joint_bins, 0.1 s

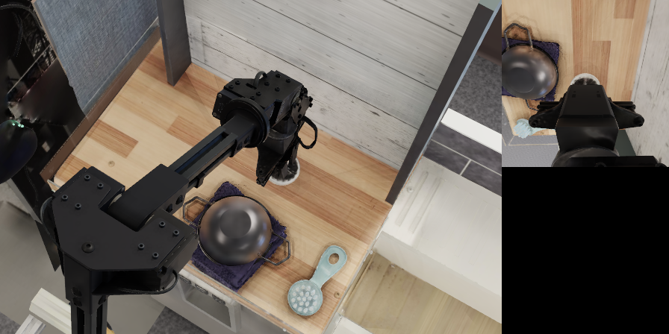R joints -1 20 11 0 61 -91, 351 -7 61, 3 -4 -100, 100 2 3, 11. Camera 26 -166 849, 35 22 -91, 53 -85 0

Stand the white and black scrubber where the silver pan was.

127 129 129 128 126 127 22
